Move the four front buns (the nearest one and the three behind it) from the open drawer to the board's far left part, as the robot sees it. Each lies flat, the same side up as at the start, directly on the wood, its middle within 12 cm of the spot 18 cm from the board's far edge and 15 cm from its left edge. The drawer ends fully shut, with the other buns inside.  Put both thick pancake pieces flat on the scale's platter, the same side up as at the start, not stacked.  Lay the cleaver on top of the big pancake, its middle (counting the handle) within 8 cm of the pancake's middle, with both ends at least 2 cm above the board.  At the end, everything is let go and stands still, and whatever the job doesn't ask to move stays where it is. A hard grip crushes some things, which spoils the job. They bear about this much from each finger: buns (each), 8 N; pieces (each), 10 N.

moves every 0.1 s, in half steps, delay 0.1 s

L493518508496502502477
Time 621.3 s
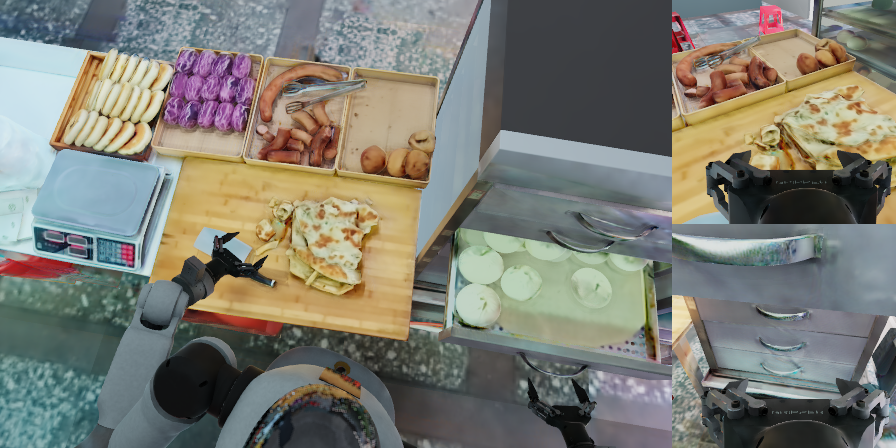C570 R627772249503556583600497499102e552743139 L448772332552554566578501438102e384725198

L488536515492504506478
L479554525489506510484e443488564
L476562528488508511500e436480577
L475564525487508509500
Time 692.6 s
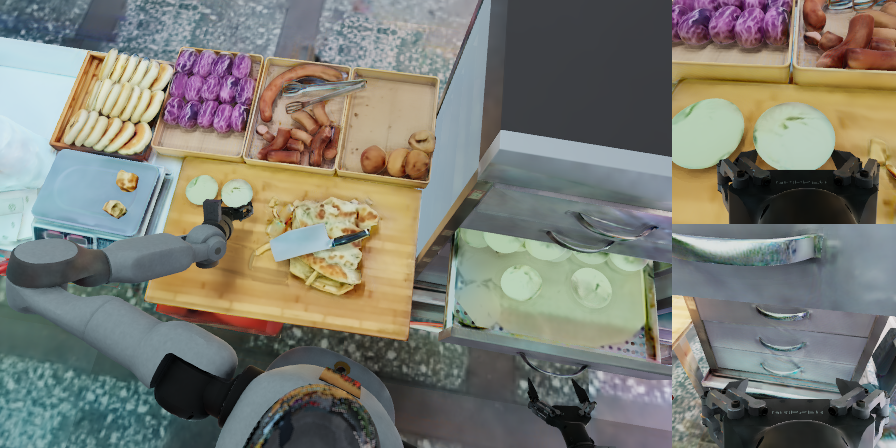C570 R627772249503556583600497499102e552743139 L425806379504568573600500494088e365686289

L497514499
L497512499
L498506501
hold
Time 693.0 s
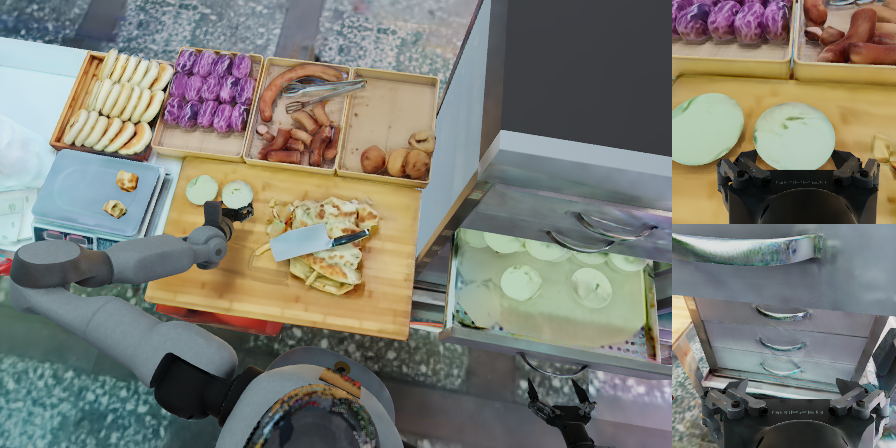C570 R627772249503556583600497499102e552743139 L424808379504568573600500494088e365688289

hold
hold
hold
L500502500501500502514
L499502498501500502514
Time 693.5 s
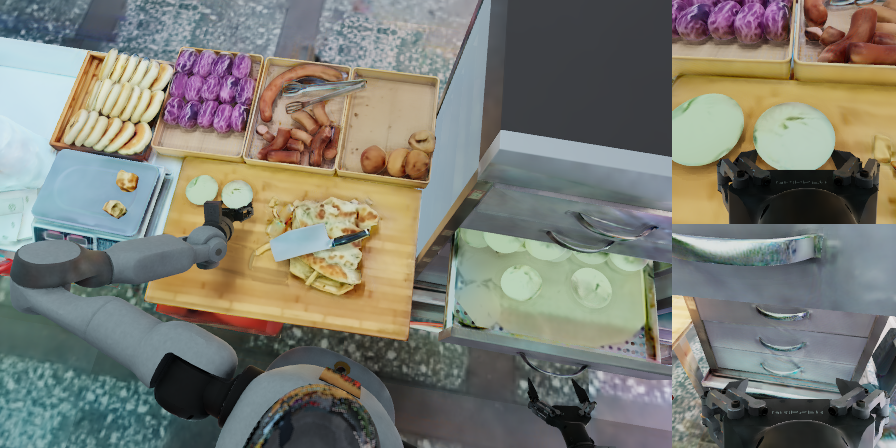C570 R627772249503556583600497499102e552743139 L424808379504568573600500494089e365688289

L499502498500500500511
hold
hold
hold
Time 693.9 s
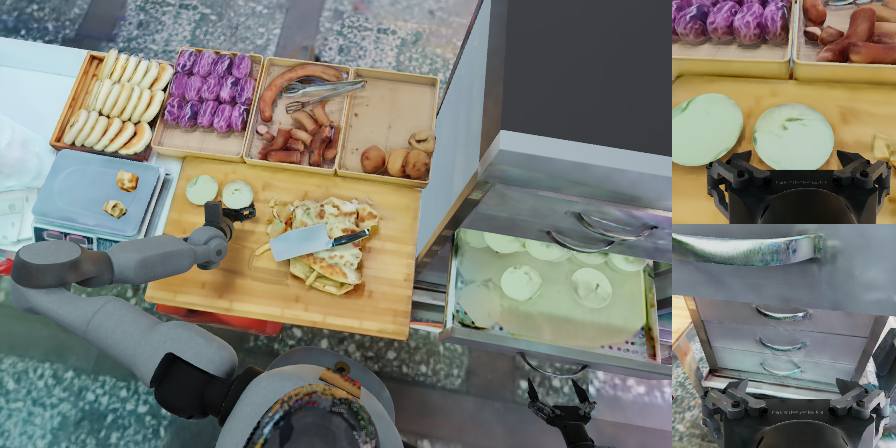C570 R627772249503556583600497499102e552743139 L425808379505568573600500494101e365687289

hold
L497476495
L498454488
L517422480
L535404472501504497500
L571406476503512496500
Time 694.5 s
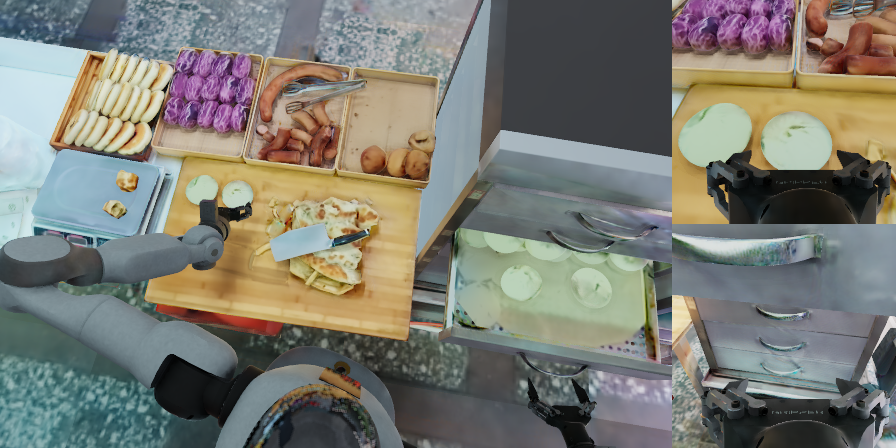C570 R627772249503556583600497499102e552743139 L424797376503568573600501495101e364678288

L594422477504516498500
L609432474503518496500
L608430477503518496500
L607432480504518498500
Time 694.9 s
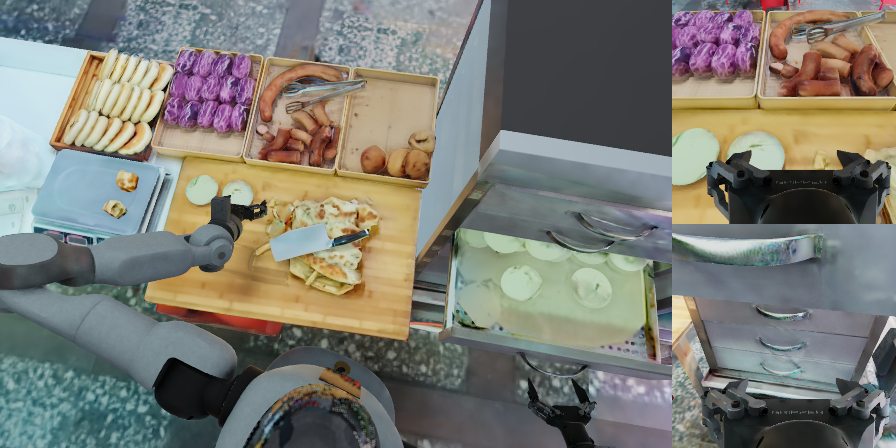C570 R627772249503556583600497499102e552743139 L441782371511567573599500485101e365672287

L610432481504518498500
L609432479503518496500
L607428480504516495500e501556511
L604430479504516495500
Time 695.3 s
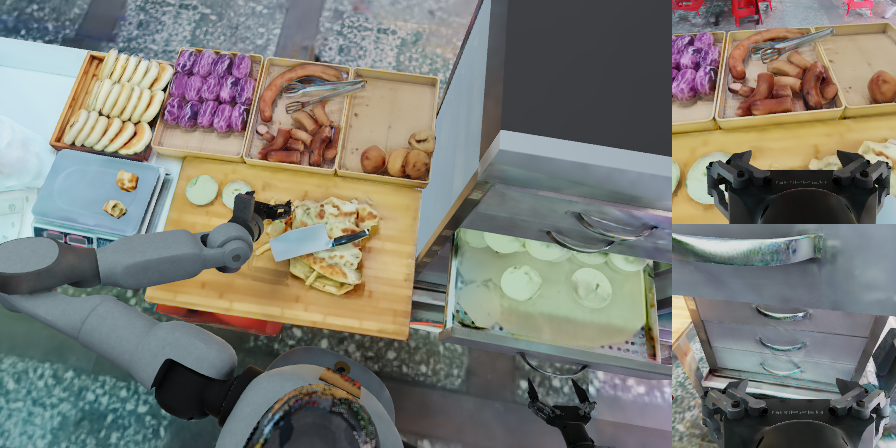C570 R627772249503556583600497499102e552743139 L458771367519566573597500475101e364678288

L608430477504518495500
L605430481505518497500
L605428481503518496500e547644529
L605428481503516496500e566638540
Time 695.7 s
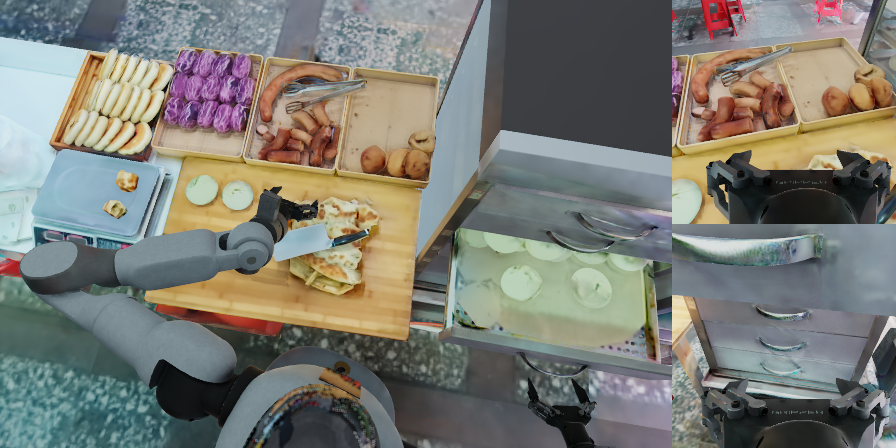C570 R627772249503556583600497499102e552743139 L481756362529564571593500463101e369698293

L602428482504516495500
L603428482505518497500
L601430481505516497500
L602432482505516497500e592516576
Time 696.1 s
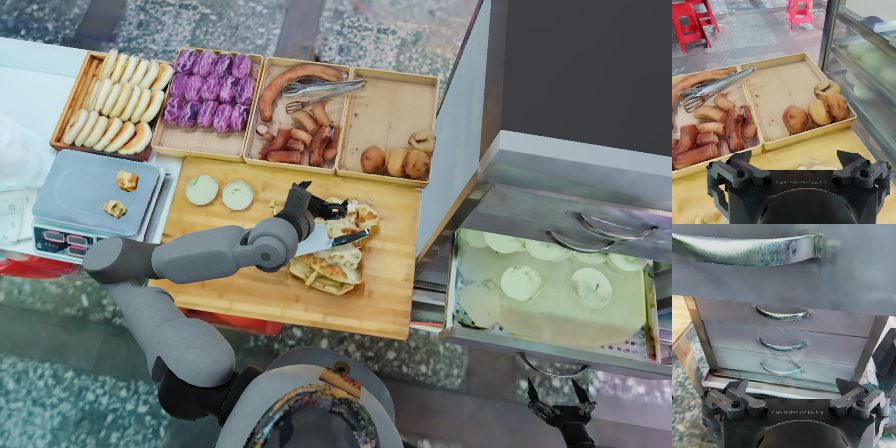C570 R627772249503556583600497499102e552743139 L501743358537562569588500453101e385719304

L599434482504516498500e588490576
L583442486504514498500
L573452484504514498500
L563462478502516499500e540470538
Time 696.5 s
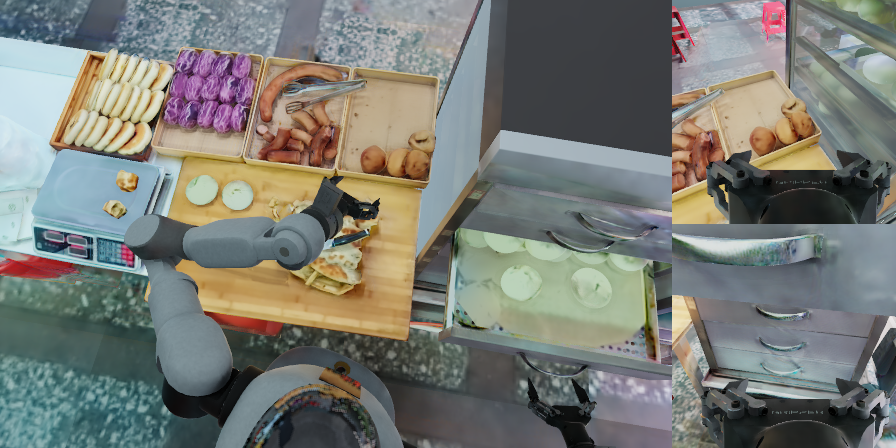C570 R627772249503556583600497499102e552743139 L518732354545560566583499444101e401721316

L561466470502518499500e531462533
L558468469504518498500
L559476458503524496492
L555480450502526499492e511468517
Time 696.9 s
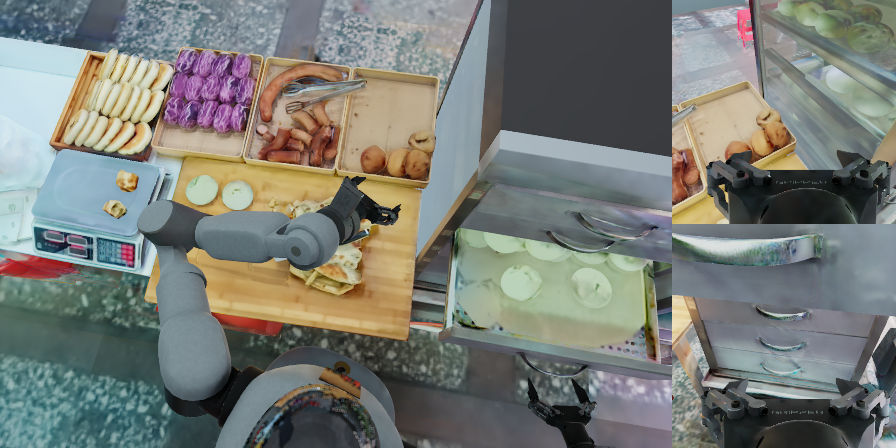C570 R627772249503556583600497499102e552743139 L531724347554559560574499433100e409715323

L551482451502526499494e508458519
L547484448504528498500
L541494444502530499500
L540498438501532497500e480444509
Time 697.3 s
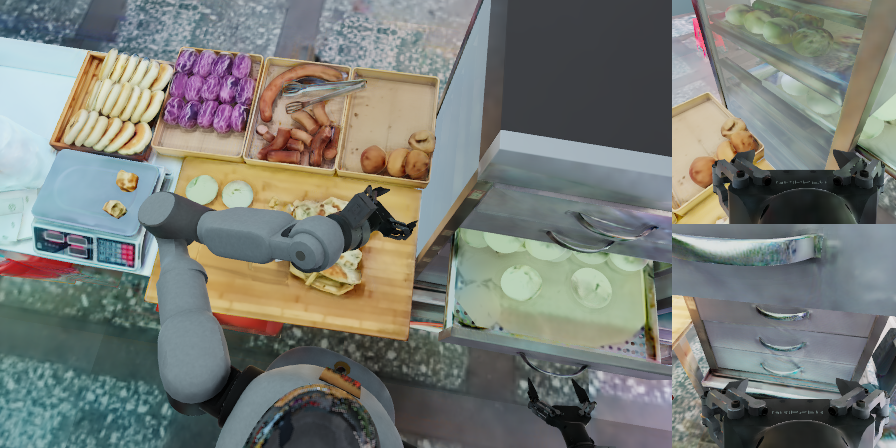C570 R627772249503556583600497499102e552743139 L542722336566558548560499420094e411709326

L534500439504530498500
L533504438502530499500
L538504435502532499500e498452510
L541504444504526498500e511460512
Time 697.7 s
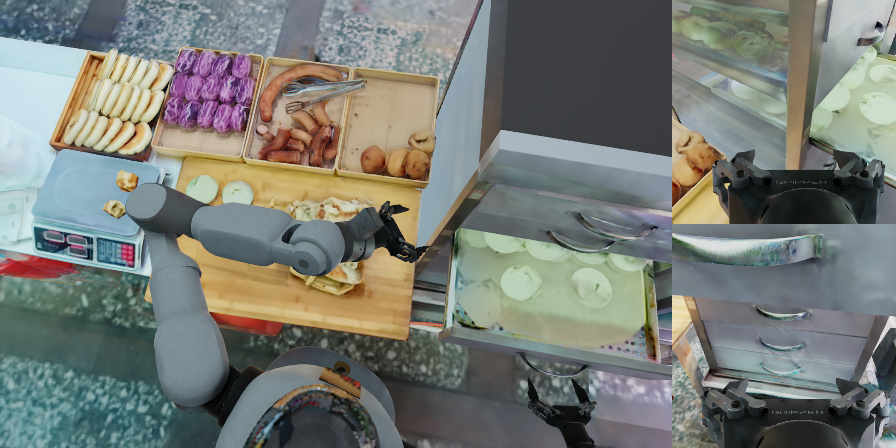C570 R627772249503556583600497499102e552743139 L549722322576556532540499408094e409701327

L544506447502524499500
L547508443502524499500
L552508452502520499500e543480518
L557510454500518500500e551474520
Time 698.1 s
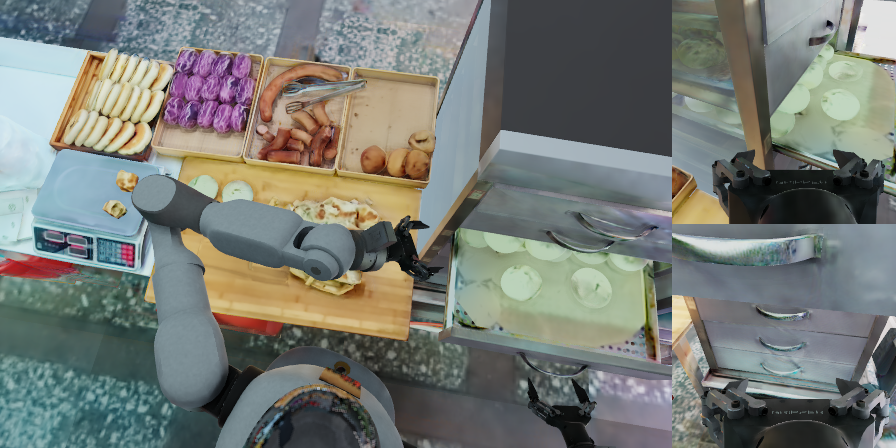C570 R627772249503556583600497499102e552743139 L557723312581555521525500403094e412697329

L558508460502516499500
L561510466502512499500
L566512470500508500500e572478516
L567512473e574468515
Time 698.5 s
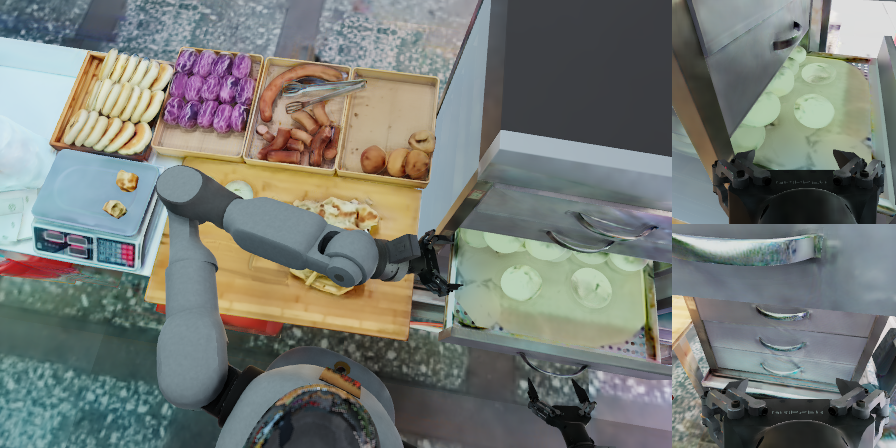C570 R627772249503556583600497499102e552743139 L570725302583554511513500401094e426695333

L568512482
L569514484
L569514486e574476504
L541508492e542460503
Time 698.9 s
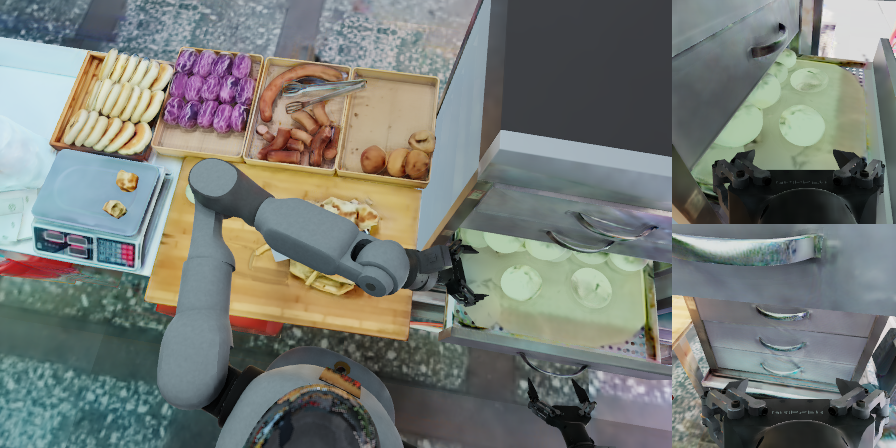C570 R627772249503556583600497499102e552743139 L584728298583554510512500401094e441691335

L536506495
L542508494
L544510488e546470496
L524506499e524456499
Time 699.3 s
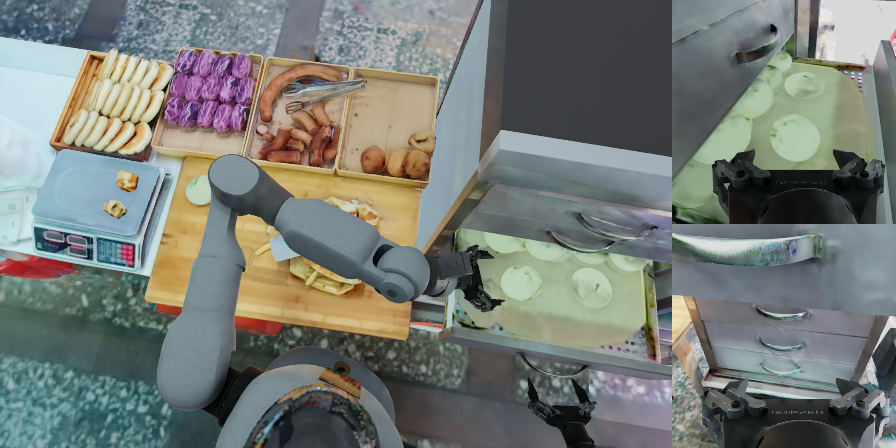C570 R627772249503556583600497499102e552743139 L592730296583554510512499401094e450686335

L518506500
L518512500
L519514497
L515512499e514476497
